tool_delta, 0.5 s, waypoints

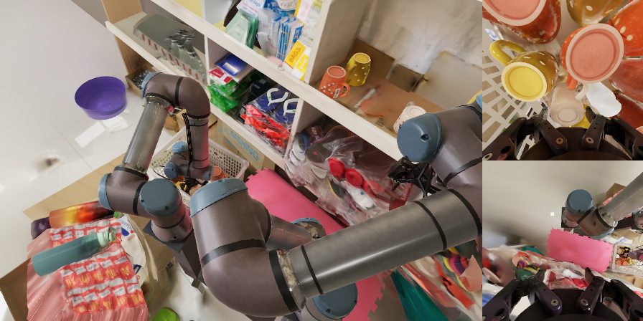R 420 646 339, -1 100 0, -88 0 48, 88. L -236 1426 757, 20 91 -35, 87 0 50, 83. Camera 1723, 0 82 57, 100 0 0

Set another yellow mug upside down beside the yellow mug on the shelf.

R500500500 L475514475504487504499
